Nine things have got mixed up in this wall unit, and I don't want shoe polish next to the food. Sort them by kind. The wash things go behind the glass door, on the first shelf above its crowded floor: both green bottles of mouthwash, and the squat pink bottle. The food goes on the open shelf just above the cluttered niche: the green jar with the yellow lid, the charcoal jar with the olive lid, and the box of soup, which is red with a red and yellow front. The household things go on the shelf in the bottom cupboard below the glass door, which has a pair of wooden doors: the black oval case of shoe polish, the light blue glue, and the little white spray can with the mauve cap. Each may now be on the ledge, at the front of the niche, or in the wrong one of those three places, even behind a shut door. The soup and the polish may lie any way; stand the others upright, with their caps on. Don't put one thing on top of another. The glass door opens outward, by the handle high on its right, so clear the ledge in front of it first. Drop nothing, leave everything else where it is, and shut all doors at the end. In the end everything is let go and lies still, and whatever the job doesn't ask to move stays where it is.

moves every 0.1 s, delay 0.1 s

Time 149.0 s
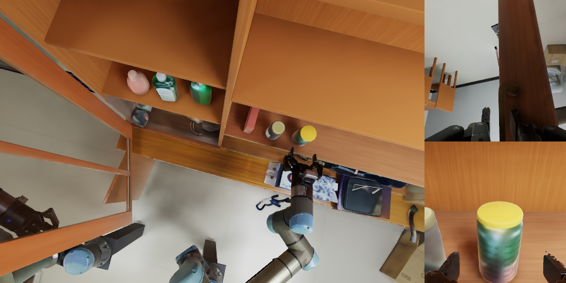C580 R592759286523543587597500474087 L383712206562553443567500574024

L509499500500497500500
L512500500
L520499501500495499500
L527499501500494499500
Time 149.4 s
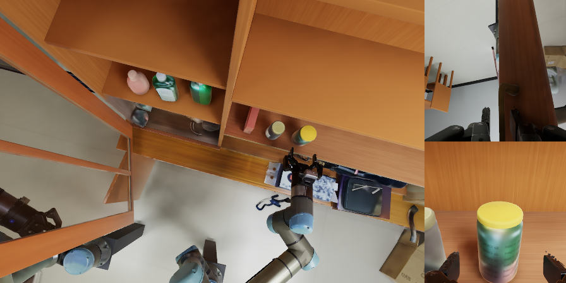C580 R592759286523543587597500474087 L387712206564554445565500576024

L536499502500492499500
L541499503500491500500
L542499505500491500500
L540499506500491500500
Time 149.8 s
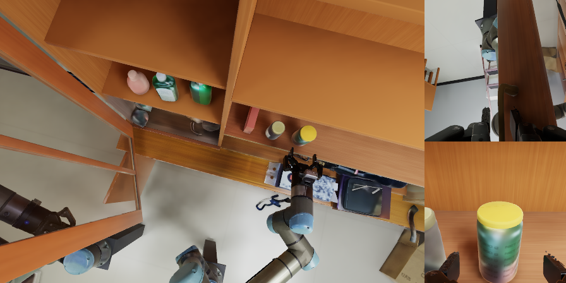C580 R592759286523543587597500474087 L401712208570554453556500583024

L539499507500491499500
L540499508499491499500
L542499510499490500500
L544499512500490500500
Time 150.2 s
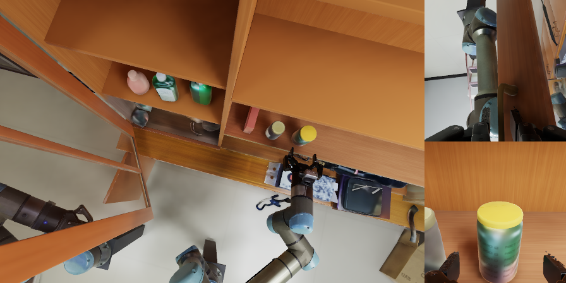C580 R592759286523543587597500474087 L416712211575553461546500589024

L548500515500489500500
L550500517500489500500
L552500520499488500500
L551500522500488500500
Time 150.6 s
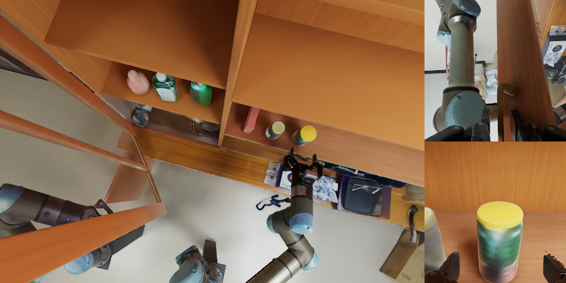C580 R592759286523543587597500474087 L433711218580553473532500595024

L550500525500488500500
L549500526500488500500
L548500528500487500500
L547500529500487500500
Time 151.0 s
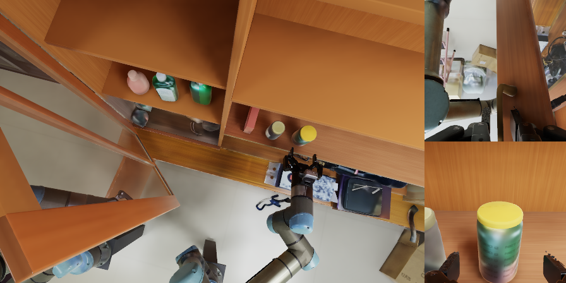C580 R592759286523543587597500474087 L451712228583553486517500599024

L546500532500488500500
L545499534500488499500
L543499536500488499500
L542499537500488500500
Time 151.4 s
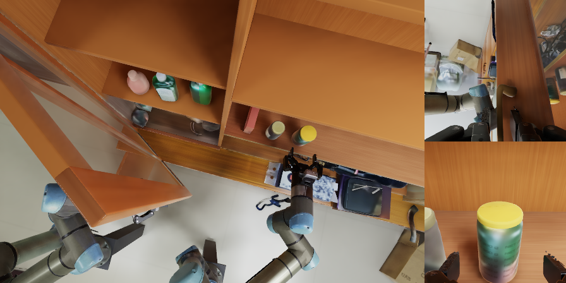C580 R592759286523543587597500474087 L467712240585553500501499600024

L540499538500488500500
L539500539500488500500
L537500541500488499500
L536500543499488500500
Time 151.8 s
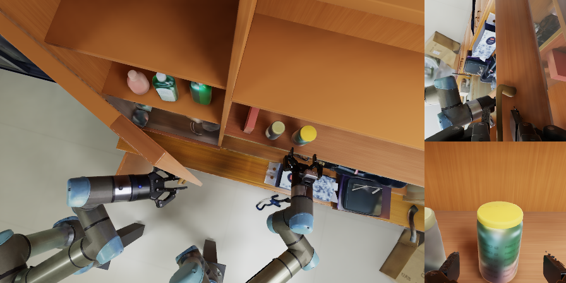C580 R592759286523543587597500474087 L481712255584553513485499599024

L533499544499488500500
L532500545500487500500
L530500546500488500500
L529500548500487500500
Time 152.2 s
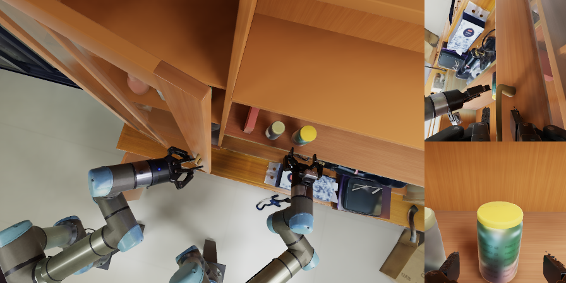C580 R592759286523543587597500474087 L491712270581553524472500596024

L525500546500489500500
L522501545500489500500
L516501536500491500500
L513501529500493500500
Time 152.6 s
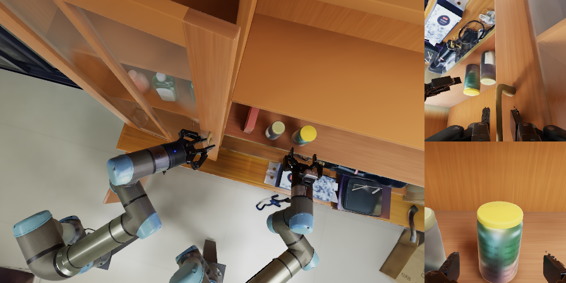C580 R592759286523543587597500474087 L501712288576553537457499590024

L508500518500496499500
L506500515500497499500
L504500510
L503499508500498500500
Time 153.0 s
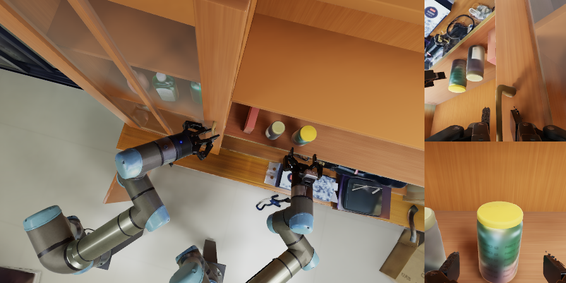C580 R592759286523543587597500474087 L503712294575553541453500588024

L503500506
L503500506500498500500
L503500506
L502500506500498500500
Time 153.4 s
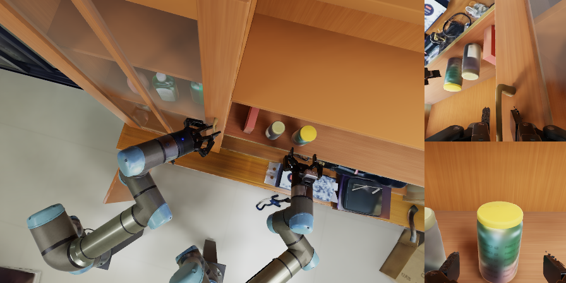C580 R592759286523543587597500474087 L504712296574553542451499587024

L502500505
L502500505
L502500504
L501501502
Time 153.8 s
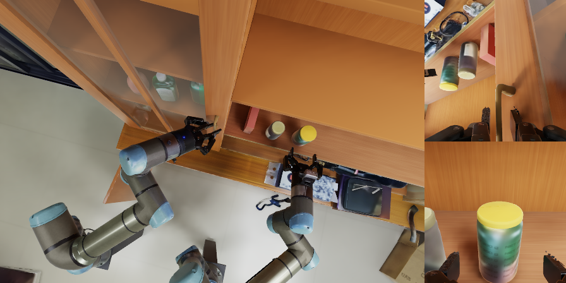C580 R592759286523543587597500474087 L504712298573553543450499587024

hold
hold
hold
hold
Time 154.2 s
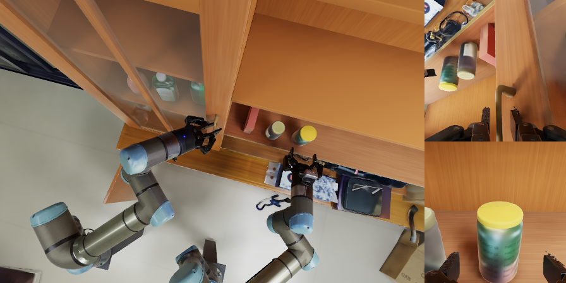C580 R592759286523543587597500474087 L504712298573553543450499587024

L500499500500499500506
L500499499500499500506
L500499500500499500511
L499499500500500500505
L499499499500500500510
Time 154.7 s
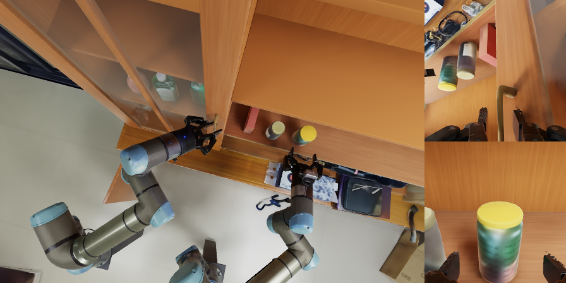C580 R592759286523543587597500474087 L504712298573553543449499586032

L499500500500500500505
L499499500500500500511
L499500500500500500506
L499500500500500500511
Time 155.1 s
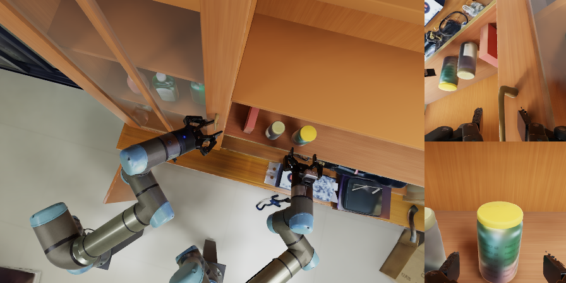C580 R592759286523543587597500474087 L504712298573553543450499586043

L499500500500500500505
L500500500500500500505
hold
L496500498
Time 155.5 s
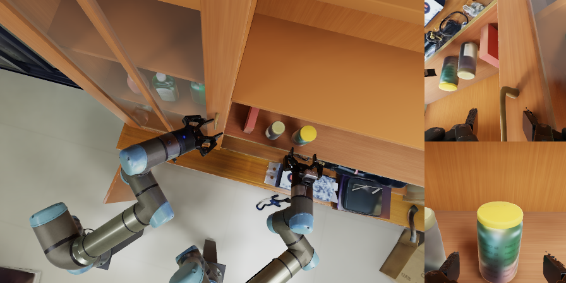C580 R592759286523543587597500474087 L504712298573553543450500586051

L493500497
L486500492
L481499488
L474499483
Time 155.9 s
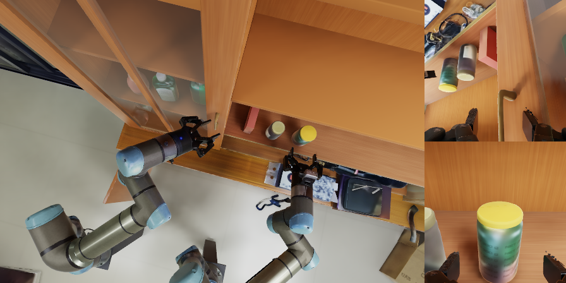C580 R592759286523543587597500474087 L500712296573553543449499586051

L471499482
L481500488
L492500494
hold
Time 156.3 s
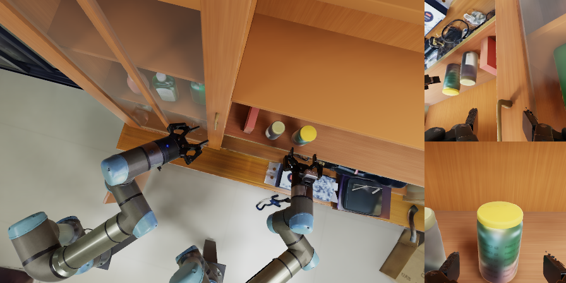C580 R592759286523543587597500474087 L492712291573553543449499586051

hold
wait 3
L491512497500502500471
L480524495500505500471
L464540493500508500473
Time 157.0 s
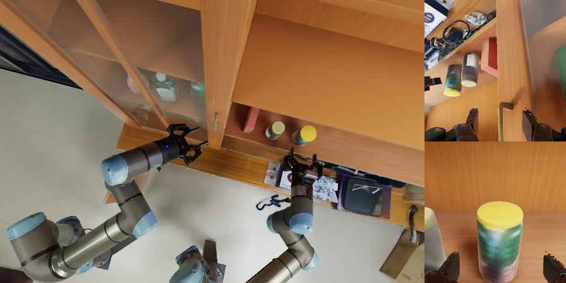C580 R592759286523543587597500474087 L489716290574553541452499587033

L456547492500509500489
L451555491500510501500
L450555491500511501500
L450556490500511501500
